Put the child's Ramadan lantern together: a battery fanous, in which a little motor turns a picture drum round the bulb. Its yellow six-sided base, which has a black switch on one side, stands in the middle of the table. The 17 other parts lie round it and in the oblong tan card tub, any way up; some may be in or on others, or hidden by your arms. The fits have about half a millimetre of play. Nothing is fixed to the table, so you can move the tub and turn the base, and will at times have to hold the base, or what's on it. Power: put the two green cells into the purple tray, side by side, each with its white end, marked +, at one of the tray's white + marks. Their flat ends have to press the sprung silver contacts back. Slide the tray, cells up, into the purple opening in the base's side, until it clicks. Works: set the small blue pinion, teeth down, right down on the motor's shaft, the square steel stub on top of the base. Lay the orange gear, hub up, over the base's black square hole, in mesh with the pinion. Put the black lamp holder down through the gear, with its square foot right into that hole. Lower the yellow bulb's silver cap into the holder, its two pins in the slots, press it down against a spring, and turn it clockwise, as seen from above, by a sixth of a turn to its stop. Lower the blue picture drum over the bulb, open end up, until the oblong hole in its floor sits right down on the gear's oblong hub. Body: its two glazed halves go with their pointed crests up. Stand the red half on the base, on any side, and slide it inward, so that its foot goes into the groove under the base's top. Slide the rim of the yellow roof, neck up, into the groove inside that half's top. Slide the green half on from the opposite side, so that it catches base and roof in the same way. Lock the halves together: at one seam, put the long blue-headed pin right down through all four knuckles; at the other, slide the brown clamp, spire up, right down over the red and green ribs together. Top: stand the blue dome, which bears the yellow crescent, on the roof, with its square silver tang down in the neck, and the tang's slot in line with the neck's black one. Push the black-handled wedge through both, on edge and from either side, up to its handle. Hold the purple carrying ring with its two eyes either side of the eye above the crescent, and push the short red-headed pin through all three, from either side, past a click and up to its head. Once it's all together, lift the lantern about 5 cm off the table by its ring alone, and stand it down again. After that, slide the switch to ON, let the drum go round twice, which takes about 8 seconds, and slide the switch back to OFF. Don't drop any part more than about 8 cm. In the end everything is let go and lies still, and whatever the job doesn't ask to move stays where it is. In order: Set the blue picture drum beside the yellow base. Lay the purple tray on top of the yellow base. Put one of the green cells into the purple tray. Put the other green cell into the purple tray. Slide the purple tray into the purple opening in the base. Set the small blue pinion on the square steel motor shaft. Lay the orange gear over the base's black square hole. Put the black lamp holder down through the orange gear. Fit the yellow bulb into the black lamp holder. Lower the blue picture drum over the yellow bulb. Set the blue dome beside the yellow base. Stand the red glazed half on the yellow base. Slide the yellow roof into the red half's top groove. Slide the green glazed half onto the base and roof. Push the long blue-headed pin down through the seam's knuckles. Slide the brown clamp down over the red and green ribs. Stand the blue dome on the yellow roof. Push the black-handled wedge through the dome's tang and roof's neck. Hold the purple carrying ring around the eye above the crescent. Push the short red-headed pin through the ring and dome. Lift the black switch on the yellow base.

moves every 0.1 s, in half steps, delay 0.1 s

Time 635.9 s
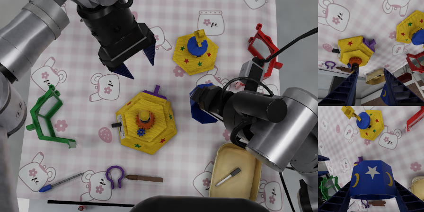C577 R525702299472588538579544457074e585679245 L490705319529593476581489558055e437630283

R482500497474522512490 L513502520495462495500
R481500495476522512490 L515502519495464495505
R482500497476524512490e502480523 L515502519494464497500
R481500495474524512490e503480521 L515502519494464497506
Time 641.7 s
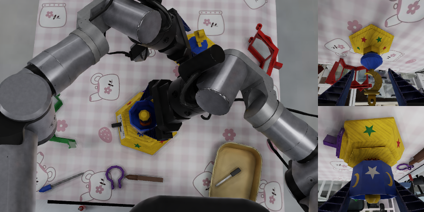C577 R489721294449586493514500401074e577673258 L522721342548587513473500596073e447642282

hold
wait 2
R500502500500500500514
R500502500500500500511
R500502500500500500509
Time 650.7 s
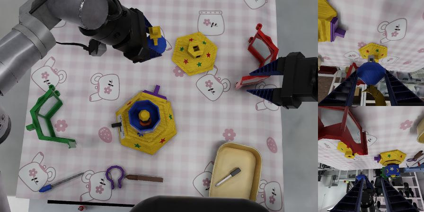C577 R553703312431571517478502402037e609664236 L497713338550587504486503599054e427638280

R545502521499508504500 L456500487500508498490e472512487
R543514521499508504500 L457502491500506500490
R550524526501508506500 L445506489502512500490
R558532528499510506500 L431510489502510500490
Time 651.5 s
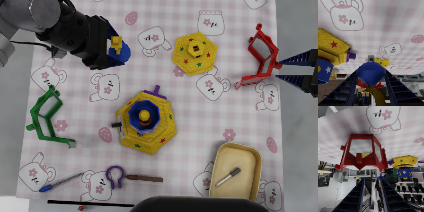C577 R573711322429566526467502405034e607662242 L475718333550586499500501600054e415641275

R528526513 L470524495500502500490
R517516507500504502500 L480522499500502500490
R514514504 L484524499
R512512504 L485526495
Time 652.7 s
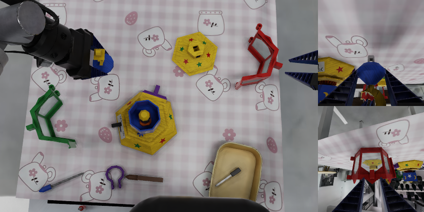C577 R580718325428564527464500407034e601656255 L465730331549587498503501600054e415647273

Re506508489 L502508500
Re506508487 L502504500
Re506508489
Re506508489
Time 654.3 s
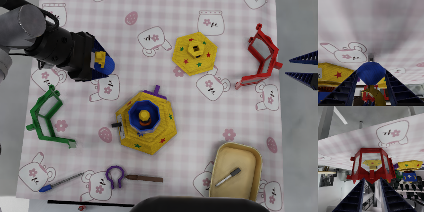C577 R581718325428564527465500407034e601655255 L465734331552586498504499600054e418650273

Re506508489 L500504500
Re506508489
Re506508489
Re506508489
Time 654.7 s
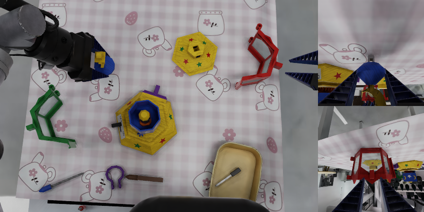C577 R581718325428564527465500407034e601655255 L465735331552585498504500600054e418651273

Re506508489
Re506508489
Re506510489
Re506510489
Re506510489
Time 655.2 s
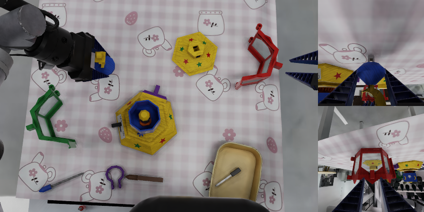C577 R581718325428564527464500407034e601655255 L465735331552585498504500600054e418651273

Re504510488
Re504510488
Re506508489
Re506508489
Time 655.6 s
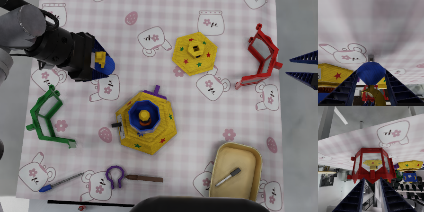C577 R581718325428564527464500407034e601655255 L465735331552585498504500600054e418651273

Re506508489
Re506508489
Re506508489
Re506508489 L498502498500500500515
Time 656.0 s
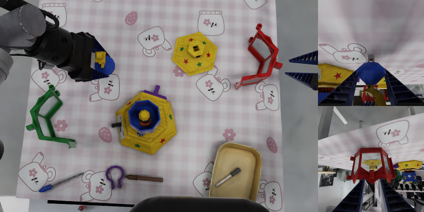C577 R581718325428564527465500406034e601655255 L465735331552585498504500600054e418651273

Re506508489 L498502498500500500515
Re506508489 L498500500500500500512
Re506508489 L501496504
Re506508489 L499496504
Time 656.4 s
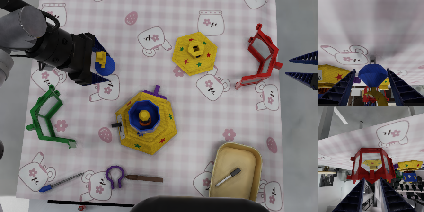C577 R581718325428564527464500407034e601655255 L465736331552586498505500600067e418651273

Re506508489 L501496504
Re506508489 L501496504
Re506508489 L497490504
Re506508489 L493486505
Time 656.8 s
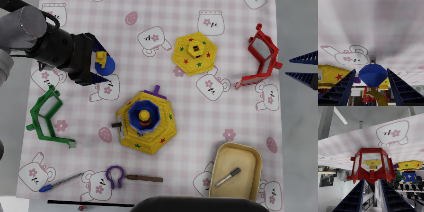C577 R581718325428564527464500407034e601655255 L465736330552586497505500600067e418651273

Re506508489 L485472506
Re506508489 L481456507
Re506508489 L481454507
Re506508489 L487460506
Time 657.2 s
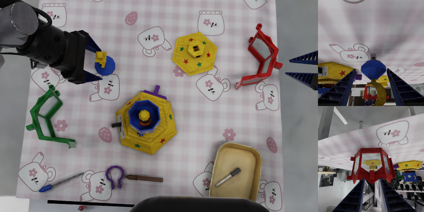C577 R581718325428564527464500407034e601655255 L461731330551586497505500600067e415648273

Re506508489 L495476505
Re506508489 L501486506
Re506508489 L503492505
Re506508489 L503492507
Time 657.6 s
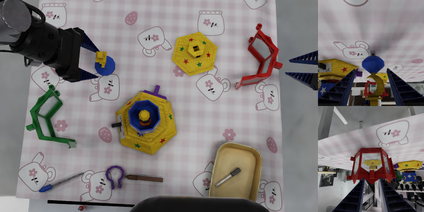C577 R581718325428564527464500407034e601655255 L459728331551586497505500600067e413646272

Re506508489 L503492507
Re506510489 L503492507
Re506510489 L503492505
Re506510489 L503492505
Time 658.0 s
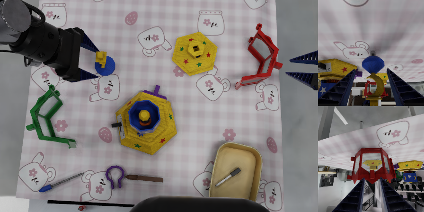C577 R581718325429564527464500407034e601655255 L459728331551586497505500600067e413646272

Re504510488 L503492507
Re504510488 L503492507
Re506510489 L503492507
Re506508489 L503492507
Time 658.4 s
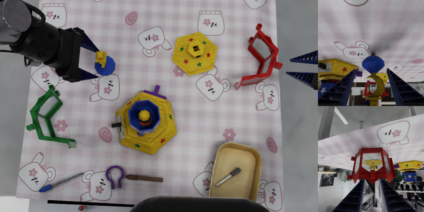C577 R581718325429564527464500407034e601655255 L459728330551586497505500600067e413646272

Re506508489 L503492507
Re506508489 L503492507
Re506508489 L503492507
Re506508489 L503492507
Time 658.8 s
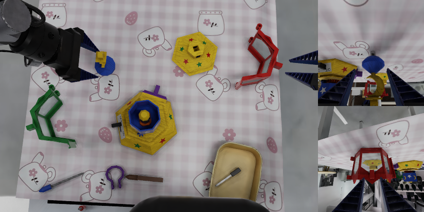C577 R581718325428564527464500407034e601655255 L459728331551586497505500600067e413646272

R493506503e504512488 L503492505
R487512504e500516490 L503490505
R479516507e498520489 L503492507
R479518507e495518491 L503492507
R481518505e498518489 L503492507
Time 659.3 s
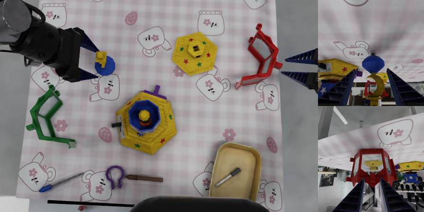C577 R579720326428564527464500407034e600656255 L459728330551586497505500600067e413646272

R485514504e500516488 L503492507
R487510504e502516488 L503492507
R488508502e502516486 L503492507
R488510502e502518486 L503492507
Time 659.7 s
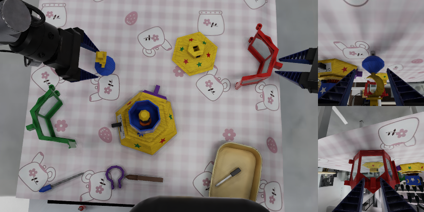C577 R576723328428564527464500407034e598657257 L459728331551586497505500600067e413646272

R488510502e500514490 L503492505
R489508504e502514488 L503492505
R491506503e502512488 L503492507
R494504501e506514485 L503492507
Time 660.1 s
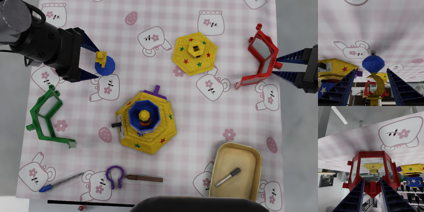C577 R574724328428564527464500407034e597658257 L460728330551586497505500600067e413646272

Re509514483 L503492507
R498502498500502500466e509514483 L503492507
R498500500500502500466e509514483 L503492507
R500500498502498500480 L503492507
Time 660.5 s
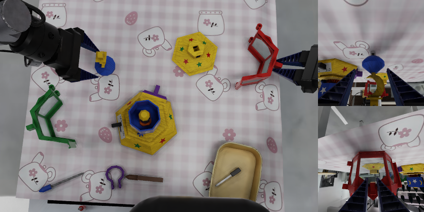C577 R573725328429564528464500407015e597659256 L459728330551586497505500600067e413646272

R500500500500498500490 L503492507
R498500500498500500489e503504494 L503492507
R496500499500500500489e506508491 L503492507
L501494504
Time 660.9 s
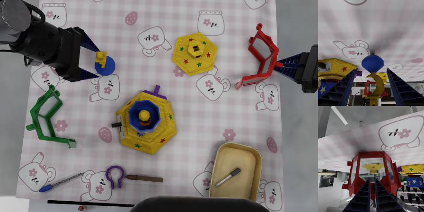C577 R573725328429564528464500407011e597659256 L460727331551586497505500600067e413646272

L500496502
hold
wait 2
R500492498 L496490501
R500486498 L490482500
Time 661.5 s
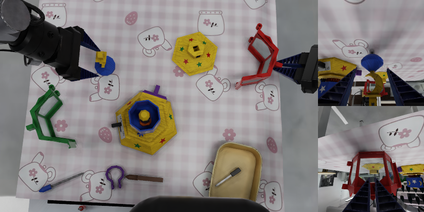C577 R573725328429564528464500407011e598659255 L460727331552586498504500600067e412646272

R488472496502496500490 L482458501
R475462490502492500490 L480438501
R461462480502488498490 L487428504
R450468474502484498490 L496428499
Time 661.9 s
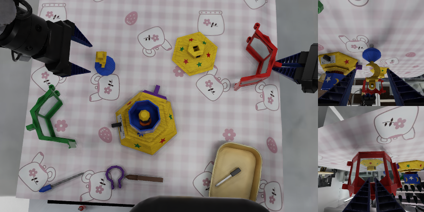C577 R571720327428565526466500406011e601661250 L456719331552586498504500600067e409642271

R448472473502482498490 L500430500
R446474471500482498490 L514442502500498500500
R442476468500482500490 L530452505500496500500
R439476466502480500490 L536456504502496500500
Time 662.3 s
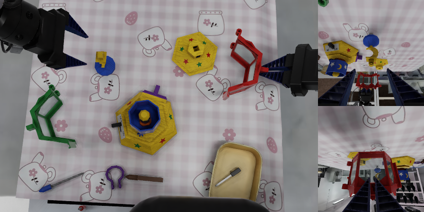C577 R559713320426566517478500402011e603663245 L457704332552585499502500600067e406634270

R439476466502480500490 L549474508502494500500
R439476466500480500490 L565490510502494500500e515506510
R438476468500480500490 L572498507500494500500
R460482482500488500490 L546498503
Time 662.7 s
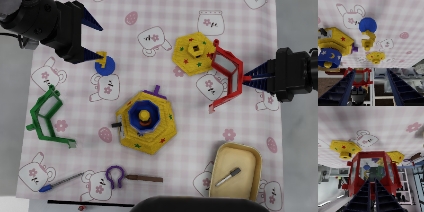C577 R547709313425566507492501400011e603665245 L468699334552586502496500600067e407633272

R462482482500488500490 L544500505500496498500
R453480474500484502490 L557502509500490500500
R442476470502482502490 L574502506502492498500
R459484477500488500490 L550502504
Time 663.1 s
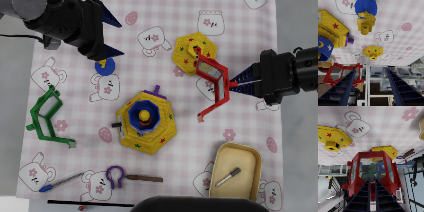C577 R538705309424565499502500400011e601665246 L480699336553585506490500599067e411634274

R461486480500488500490 L548502504500496500500
R451486476500484502490 L559502511500492498500
R444486473502482502490 L572500507501492496500
R460490482500490502490 L546502505
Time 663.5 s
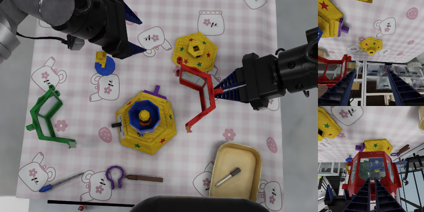C577 R530703304425565492510500401011e599665248 L490699337554584508486499599067e415634276

R464504486500494500490 L548502506502496498494e527514510
R456514485500494500490 L559504511501492496494e533518511
R448518484500492502490 L574500506499494494500
R463512490 L547500508500494498500
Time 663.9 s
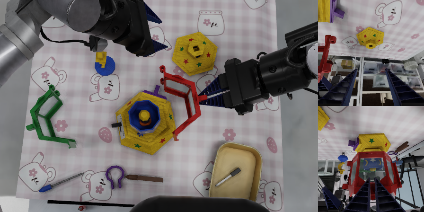C577 R520704300425564487517500401011e596668249 L504699339556582512480500598062e422637279

R471520493 L545508509503494496500
R468532495 L557518511501494494500
R469534491 L558520505499496496500
R482520497 L533540507500496498500
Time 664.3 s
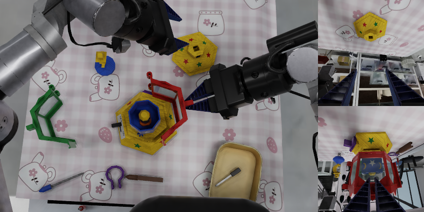C577 R513709298425564486518500402011e593671250 L516700341558580514476500597062e429639281

R492514501 L519562507
R494510501 L510570500500498500500
R496506499 L502562500
L496556499
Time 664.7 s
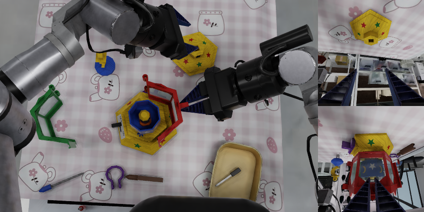C577 R511711298425564486518500402011e591672249 L521711342560579516474500597062e435645281

L496550499
L498540500
L498534500
L498524500
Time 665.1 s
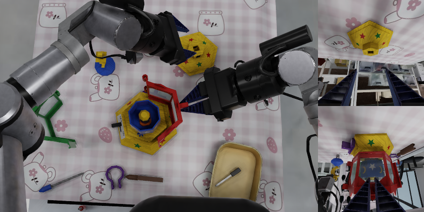C577 R511711298425564486518500402011e591672249 L521719342559579516474500597062e437649280

L498520500
L500516500
L500516498
L500512500
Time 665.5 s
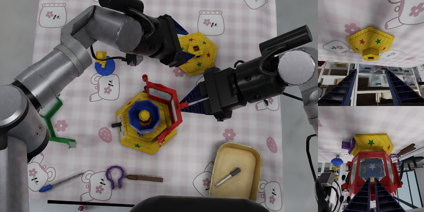C577 R511711298425564486518500402011e591672249 L521723342559579516474500597062e439651279

L498512500
L498512500
L500514498
L500510498
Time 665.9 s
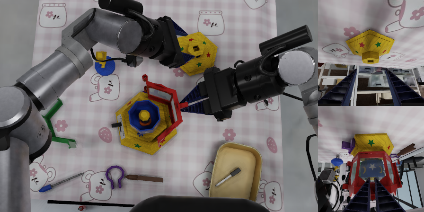C577 R511711298425564486518500402011e591672249 L520725342559579516474500597062e439652279

L500504500
hold
hold
hold
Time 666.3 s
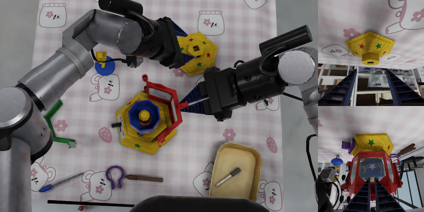C577 R511711298425564486518500402011e591672249 L520726342559579516474500597062e440653279

R498508500
R496516499
R492518497
R488514496
R492508497
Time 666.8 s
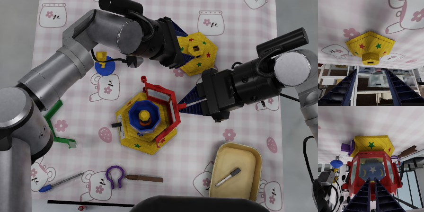C577 R510714298425564486518500402011e590673249 L520726342559579516474500597062e440653279

R492502499
R488500498
R486500496
R488502496
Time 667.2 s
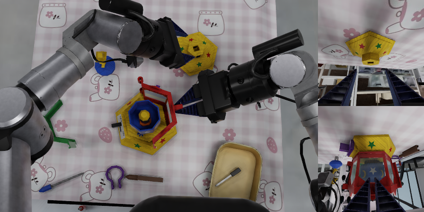C577 R508715298424564486518500402011e589674249 L521726342559579516474500597062e440653279

R488502496
R494502497
hold
hold
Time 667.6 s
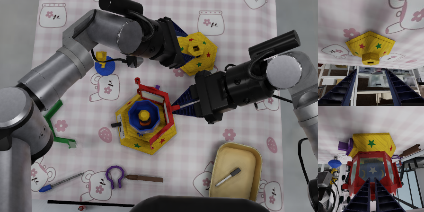C577 R506715297425564486518500402011e588674249 L521726342559579516474500597062e440653279

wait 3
L504508501
L510514502
L516522503
L515524505
L511520506
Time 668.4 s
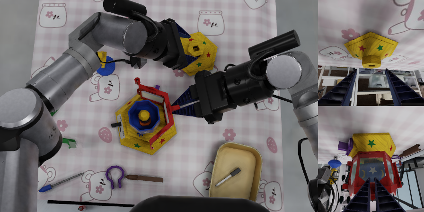C577 R506715297425564486518500402011e588674249 L523729342559579516475500597062e444654278

L507514505
L505510505
L506508503
L505508505
